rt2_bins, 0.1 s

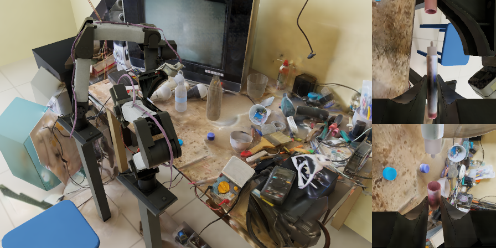R 192 -114 160, 89 8 -45, 46 -19 87, 16. L 204 0 191, -42 -57 -71, -81 -12 57, 14. Camera -392 -822 894, 54 55 -64, 71 -70 0

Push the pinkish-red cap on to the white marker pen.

0 128 129 129 125 128 129 255 128 128 129 128 128 128 255
